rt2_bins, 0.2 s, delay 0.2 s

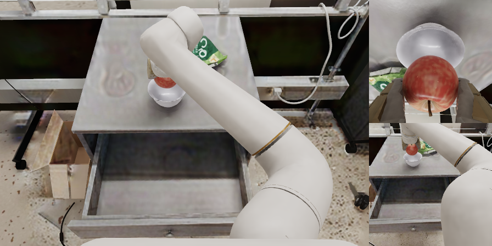R 751 91 594, 48 9 -87, -19 98 0, 77. Camera 153 33 1149, 60 1 -80, 1 -100 0

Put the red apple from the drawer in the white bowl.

0 129 128 116 128 128 128 199
